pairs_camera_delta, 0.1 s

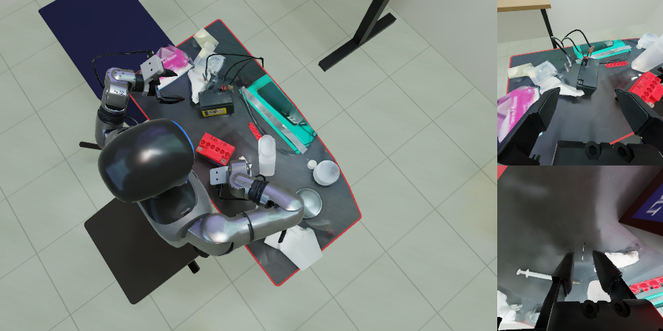R -26 51 906, -4 25 97, -8 -97 25, 27. L -210 -232 813, 79 -9 61, 32 91 -28, 82. Camera 905, 0 -24 -97

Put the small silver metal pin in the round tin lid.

R: position x=-1 y=+3 z=+5 rotation rx=-0.5 ry=-0.2 rz=-0.1 grip=-1 | L: position x=+0 y=+0 z=+0
